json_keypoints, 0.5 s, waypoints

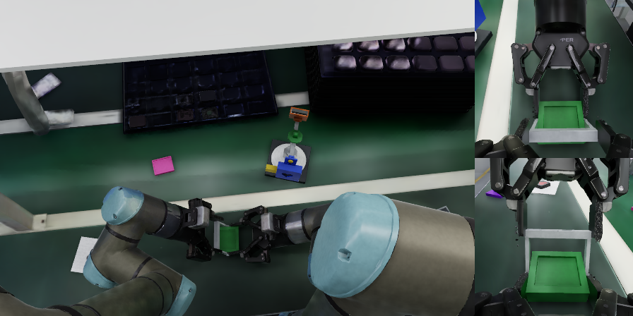R 320 -18 17, 8 81 -59, 100 -9 1, 67. L 324 23 58, -5 -59 -80, -100 9 0, 76. Camera 72 2 1024, 43 -5 -90, -11 -99 0
{"right": {"points": [310.7, -114.3, 87.4, 276.7, -13.8, 16.5, 363.3, -21.6, 17.2]}, "left": {"points": [329.6, 93.9, 154.9, 275.5, 27.0, 58.4, 371.5, 18.5, 58.5]}}

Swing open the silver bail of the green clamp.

{"right": {"points": [311.0, -115.0, 88.2, 281.5, -14.9, 17.3, 359.2, -22.0, 17.9]}, "left": {"points": [330.0, 96.9, 152.2, 279.8, 30.2, 55.4, 367.2, 22.5, 55.2]}}
